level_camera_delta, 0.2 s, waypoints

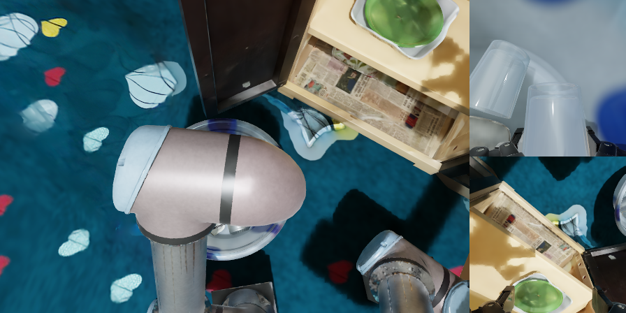R 463 479 237, -10 88 46, -99 -3 -17, 87. L -116 1057 203, -23 97 0, -65 -15 75, 70. Camera 1101, 0 97 25, 100 0 0

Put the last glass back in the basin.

R500500500500500500501 L500500501500500500514
